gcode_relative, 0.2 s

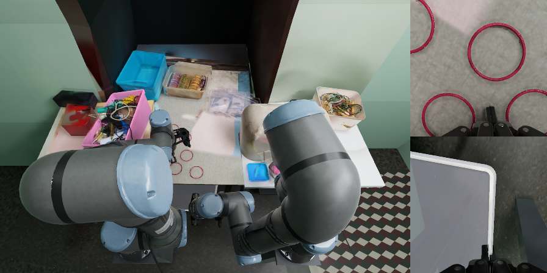R 126 101 -47, 18 26 -95, -98 1 -19, 3. L 349 203 13, -1 0 -100, -91 -41 1, 0. Camera -117 34 921, 55 1 -84, 1 -100 -1

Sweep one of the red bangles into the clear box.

T1 G91 G1 X0.0 Y0.0 Z0.0 A0.0 B0.0 C0.0 S0.0
T2 G91 G1 X-19.4 Y-8.9 Z-0.3
